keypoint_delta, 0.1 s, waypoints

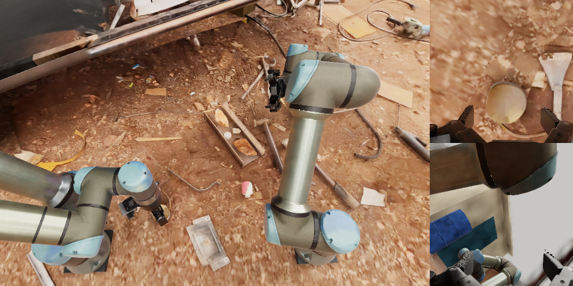R 182 610 567, -53 -50 -69, -13 -75 65, 88. L -203 864 240, -1 100 0, -53 0 84, 85. Camera 936, 0 86 52, 100 0 0

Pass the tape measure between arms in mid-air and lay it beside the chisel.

R500500500500500500501500500 L502490501498500502502499494
